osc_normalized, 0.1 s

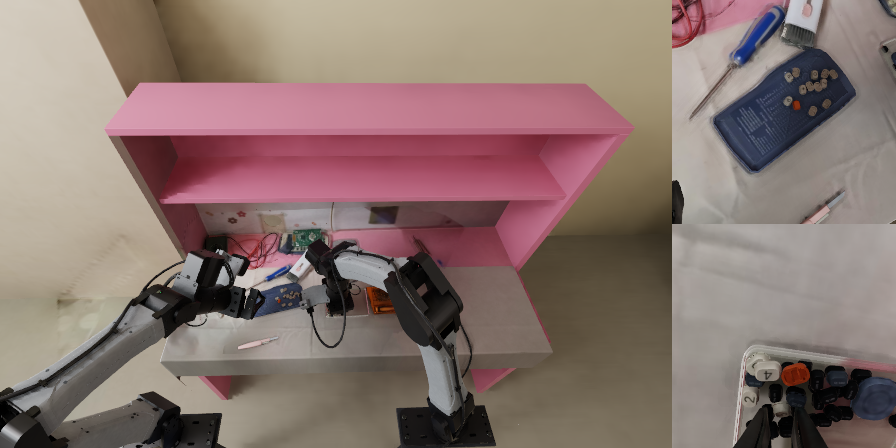R 294 -71 25, 0 1 -100, 98 22 0, 13. L 269 161 152, 50 -35 -79, -38 -91 16, 98. Camera -127 -44 873, 65 -3 -76, -3 -100 2

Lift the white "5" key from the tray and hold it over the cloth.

[-0.002, 0.001, 0.001, 0.000, 0.000, 0.000, 0.76, 0.000, 0.000, 0.000, 0.000, 0.000, 0.000, -1.00]
